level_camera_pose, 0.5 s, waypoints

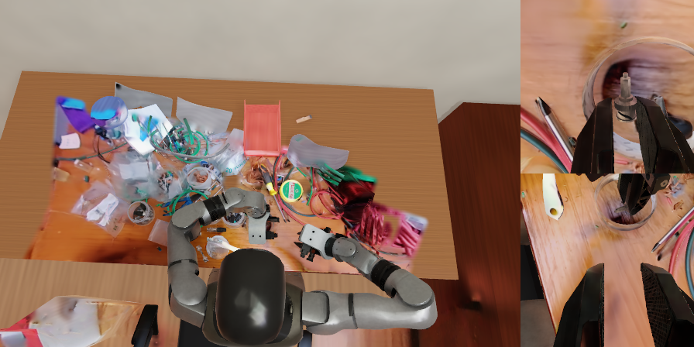R 117 934 113, -65 71 27, 39 0 92, 21. L 24 1028 171, 21 97 -16, -98 22 4, 13. Camera 1051, 1 95 31, 100 -1 0
R529734278435571527539500592021 L506757293521597484402522504013

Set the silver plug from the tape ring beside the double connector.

R529734278435571527539500592020 L507747293523596484403524504002
